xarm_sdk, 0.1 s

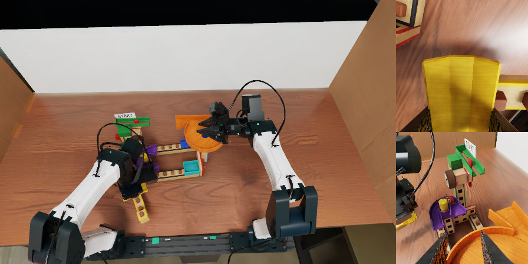R 317 -65 301, 20 94 -29, 98 -21 0, 30. L 176 191 116, 0 0 -100, -92 -40 0, 43. Camera -150 -30 964, 56 -2 -83, -4 -100 0
right.set_servo_cartesian([316.9, -64.8, 301.1, -179.9, -73.4, 77.6])
right.set_gripper_position(246)
left.set_servo_cartesian([176.3, 190.7, 116.1, -179.9, -0.3, -66.5])
left.set_gripper_position(359)

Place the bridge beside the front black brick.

right.set_servo_cartesian([316.7, -64.6, 301.1, -180.2, -73.4, 77.9])
right.set_gripper_position(245)
left.set_servo_cartesian([174.6, 148.4, 106.5, -180.5, 0.4, -70.0])
left.set_gripper_position(0)
